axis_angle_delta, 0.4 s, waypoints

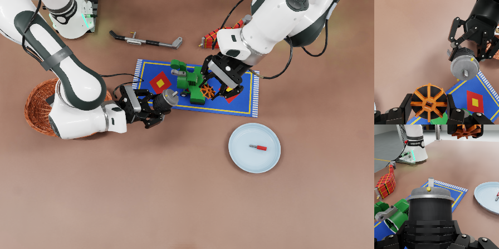R 469 -72 193, -41 79 -46, 90 44 -4, 61. L 469 74 294, 18 -48 -86, -66 -71 26, 50. Camera 844 27 1039, -33 -2 -94, -2 100 -2

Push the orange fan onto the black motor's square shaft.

right position: -0.2 2.7 2.7; rotation: 0.80 0.52 -0.30 12.3; gripper: 2.1
left position: -1.3 -3.8 4.0; rotation: -0.74 0.03 -0.67 5.6; gripper: 1.0
